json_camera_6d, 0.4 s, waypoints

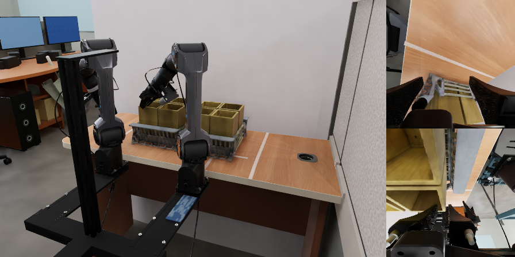R -199 -98 1220, -56 67 49, -38 32 -87, 22. L -341 -47 1259, 36 79 50, -17 -47 86, 99. Camera 515, 0 -93 -36
{"right": {"position": [-0.199, -0.098, 1.220], "rotation": [0.738, 0.670, -0.078, -0.383, 0.321, -0.866], "gripper": 0.022}, "left": {"position": [-0.341, -0.047, 1.259], "rotation": [-0.915, 0.402, 0.034, -0.175, -0.471, 0.865], "gripper": 0.099}}

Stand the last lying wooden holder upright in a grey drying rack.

{"right": {"position": [-0.177, -0.157, 1.178], "rotation": [0.747, 0.662, -0.058, -0.368, 0.339, -0.866], "gripper": 0.026}, "left": {"position": [-0.341, -0.047, 1.259], "rotation": [-0.915, 0.402, 0.034, -0.175, -0.471, 0.865], "gripper": 0.099}}
